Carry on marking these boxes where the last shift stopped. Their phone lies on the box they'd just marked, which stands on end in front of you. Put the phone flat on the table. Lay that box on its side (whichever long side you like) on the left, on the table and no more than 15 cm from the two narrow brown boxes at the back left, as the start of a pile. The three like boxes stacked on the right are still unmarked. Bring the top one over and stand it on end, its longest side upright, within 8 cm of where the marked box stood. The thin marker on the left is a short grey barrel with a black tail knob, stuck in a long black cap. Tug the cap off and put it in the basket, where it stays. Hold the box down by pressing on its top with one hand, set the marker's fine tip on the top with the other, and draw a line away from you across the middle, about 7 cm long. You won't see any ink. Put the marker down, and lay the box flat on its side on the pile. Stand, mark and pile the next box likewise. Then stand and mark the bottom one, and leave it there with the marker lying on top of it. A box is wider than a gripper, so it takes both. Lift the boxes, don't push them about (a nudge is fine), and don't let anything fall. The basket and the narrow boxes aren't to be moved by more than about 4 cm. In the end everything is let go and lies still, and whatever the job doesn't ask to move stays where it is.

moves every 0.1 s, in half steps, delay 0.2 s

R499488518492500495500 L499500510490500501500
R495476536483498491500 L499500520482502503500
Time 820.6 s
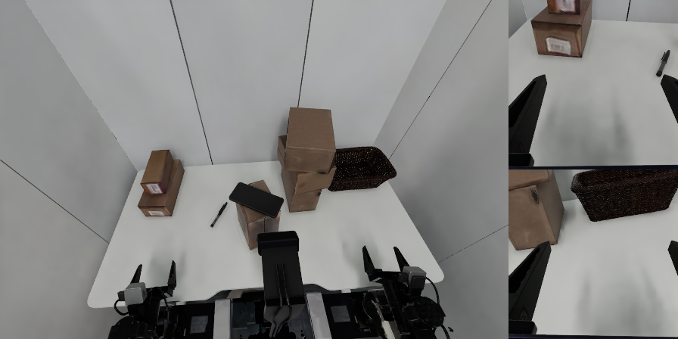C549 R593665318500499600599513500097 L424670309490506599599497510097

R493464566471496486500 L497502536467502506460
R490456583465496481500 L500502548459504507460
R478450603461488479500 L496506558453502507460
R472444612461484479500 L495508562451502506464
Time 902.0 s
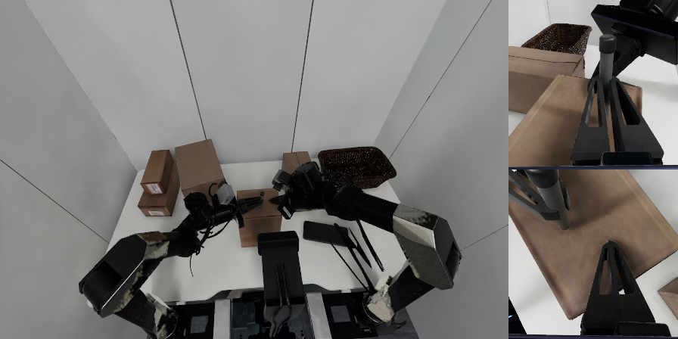C549 R511648349431562538548500588000 L505639346594500534534499406008

R511542491489500487500 L496510554
R511544491489498487500 L496508548
R511544489489498487500 L497508536
R511544489487500487500 L498508526
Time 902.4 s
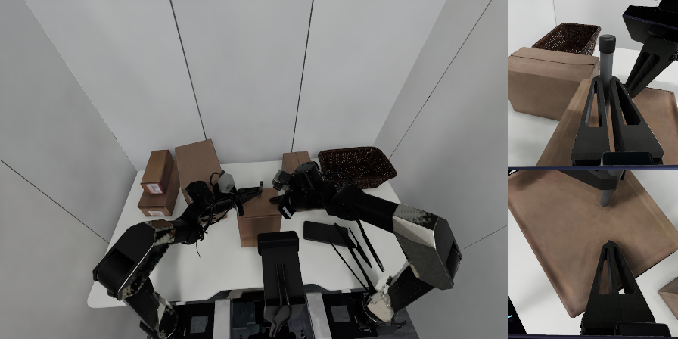C549 R511648349431562538548500588000 L504639355594501534534499406008

R511544491487500487500 L499508516
R511544491489498487500 L499508512
R511544491489498487500 L499508510
R511544489489500487500 L499508510
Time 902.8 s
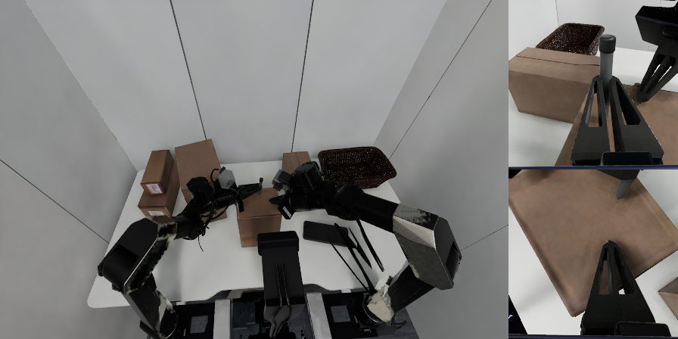C549 R511648349431562538548500588000 L505639357594501534534499406008

R511544489489500487500 L499508510
R511544491489500487500 L499506510
R511544491489500487500 L499508510
R511544491489500487500 L497508510
R507528492493498491500 L498492504500496500492
R504512494496498496500 L498478498502496498492
R502494496498500500500 L494460500
R500476500502500502500 L492440499504498500492
R504468500 L469436492503494510492
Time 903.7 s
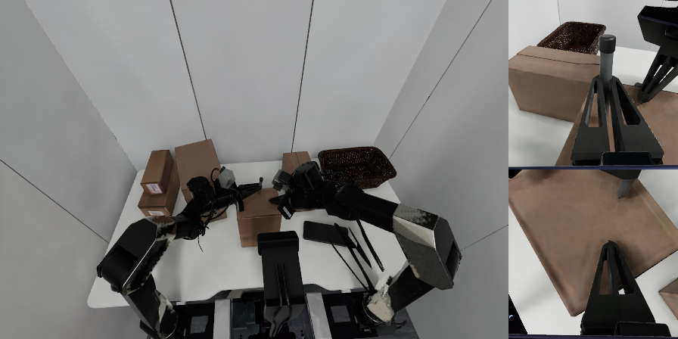C549 R511648349431562537548501588000 L504639357593503536536497407008

R508466503 L449434484505492516492
R514472501502496500500 L430442469503490518492
R518474503504494500500 L425458460500490522492
R532480504506490498540 L424484450496490528492
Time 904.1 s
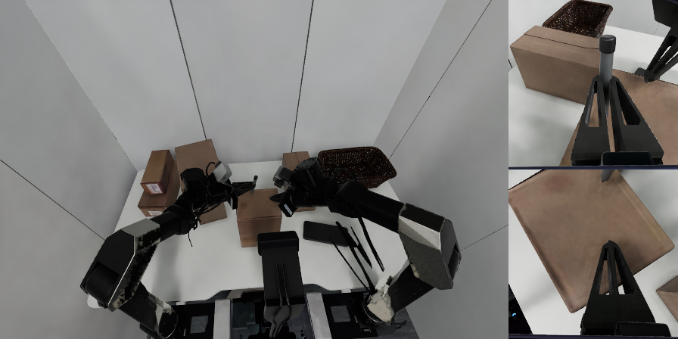C549 R512643349430561537547500588000 L496636356590519540541496409008

R544482505508484497540 L424498448492490531492
R554490506512480497540 L425534452487490541492
R558498506514478497528 L427562456482490549492
R552510502514480497514 L433586457478492553492
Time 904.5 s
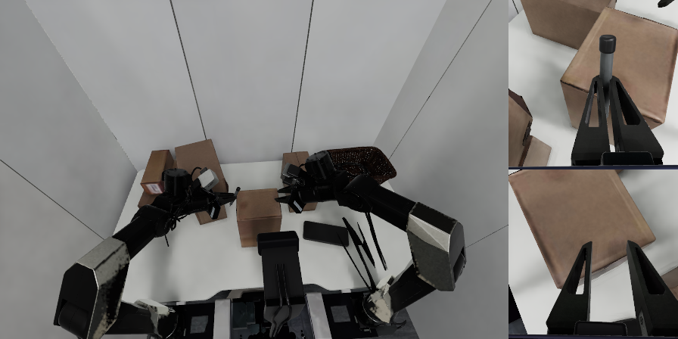C549 R519640349427560532535493593044 L480644346578548541548496412008

R544518501512480497505 L437596459476494552492
R534530501512480497500 L443604464474496552492
R528538502512480497500 L445612464470496552492
R518556499514476497500 L448616466470498552492
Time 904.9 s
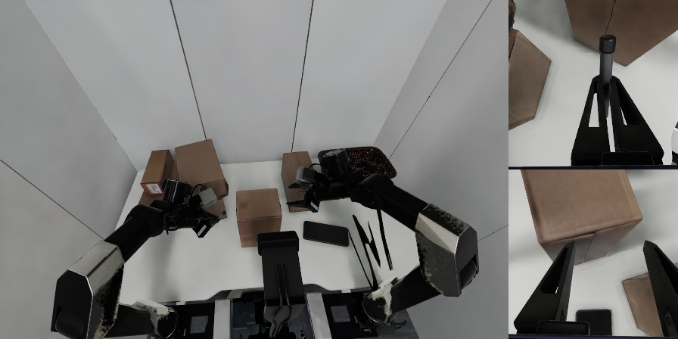C549 R527644350423559526518480596057 L464669336545585528555499417008

R514570499518474497500 L448618468470500552492
R512572497514478497500 L462608477477502540492
R510566497510482497500 L473598484484504529492
R506552496510486499500 L490566497495502512492
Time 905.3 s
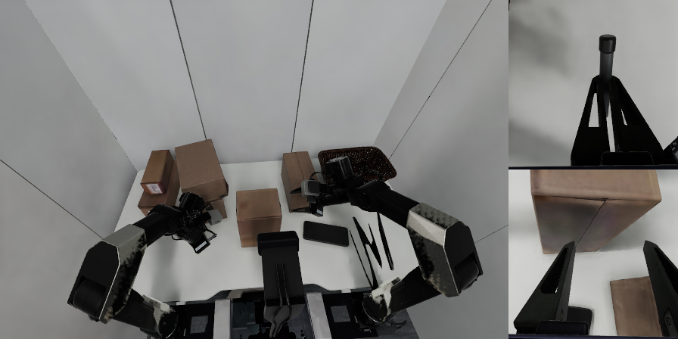C549 R529654349420557521502469595057 L454690329515598509557499418009

R506544496508488499500 L502538504
R506534496506490498500 L507510513506502498492
R506528498504494500500 L507500515508502499491
R504516498 L507498515506502498491
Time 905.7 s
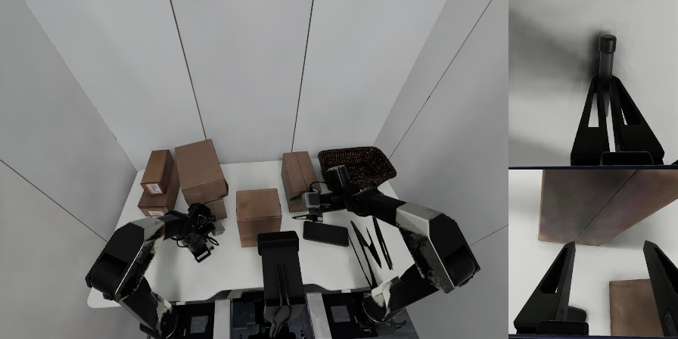C549 R530663349419556517493461592057 L452700327509600504556499417009

R502508498 L507498513506502498491
L507498513506502498491
L507498515506502498491
L507498515506502498491
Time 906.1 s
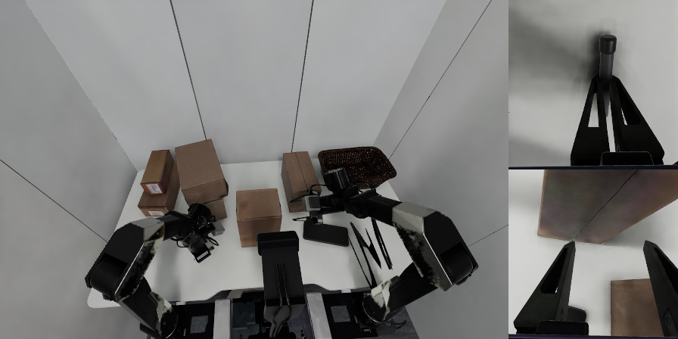C549 R530664349419556517492461592057 L452700327509600505556499417009

L507498513506502498491
L507498513506502498491
L507498513506502498491
L507498515506502498491
L507498515506502498517
L507496513506502498517
L509470515508502497512
L509446515508502495500
L528428526526508478500
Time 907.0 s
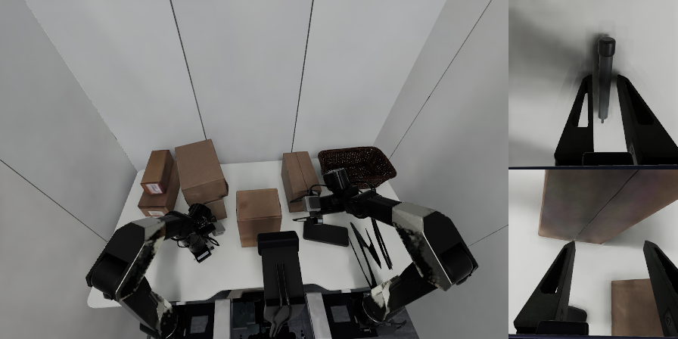C549 R531664349419556517492461592057 L452699328509600504556499417024

L543420537545514463500
L549418540556518454476
L549420536558518450476
L547422536558518450489
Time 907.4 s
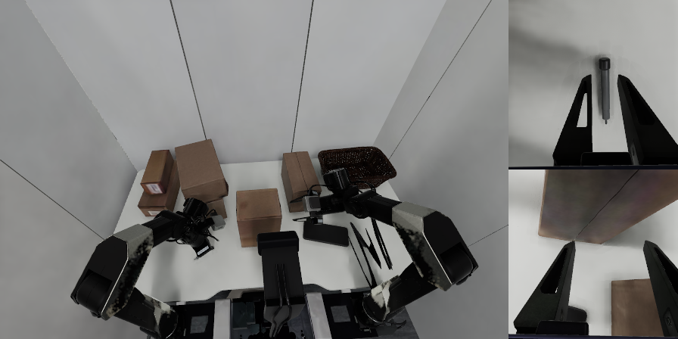C549 R531664349419556517492461592057 L460688333530592524548507413011

L548420534556520450500
L542424529551520456500
L536428527547518461500
L525446518534512470500
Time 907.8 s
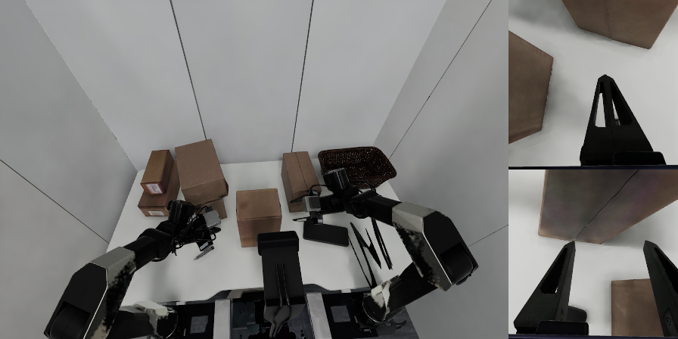C549 R531664349419556517492461592057 L470674340563563546541523412000

L515462511524508480500
L506478504513504491500
L502486502506502496500
L500490502
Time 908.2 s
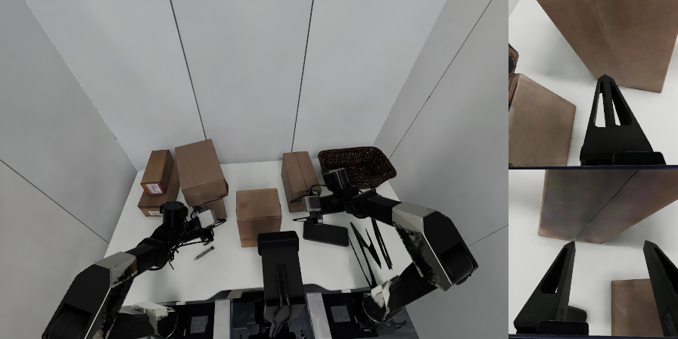C549 R531664349419556517492461592057 L474667343574545550539533414000

L500490502
L500490502
L502488500
L502490500
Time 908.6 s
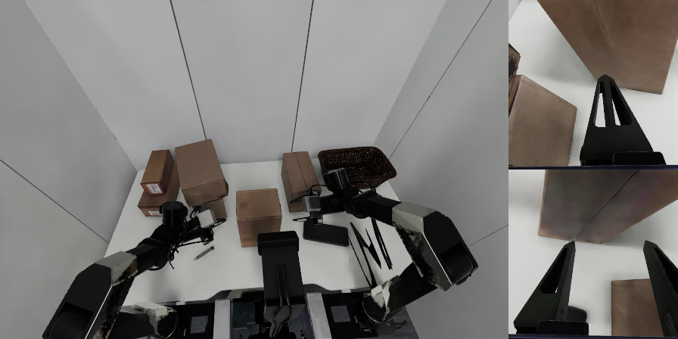C549 R531664349419556517492461592057 L474667343574545550539532414000

L500494500
L500494500
L500496500
hold
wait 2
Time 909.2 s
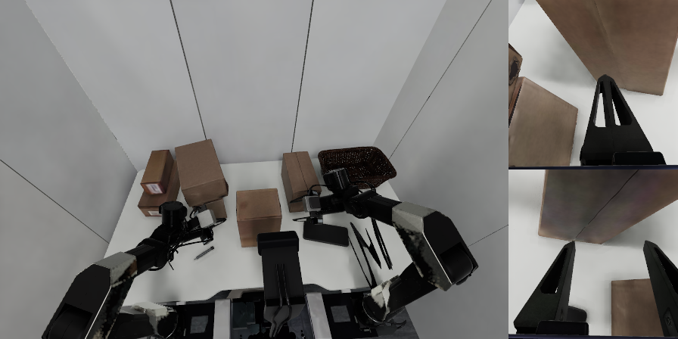C549 R531664349419556517492461592057 L474666343574544550539533414000

R474508500 L523506510
R448518500 L547514520
R440520496 L555520516498504502500
R446516494498500498500 L551520512496504502500
R460504493500498500500 L538508507498504500500
R473496490 L526502498500506498500
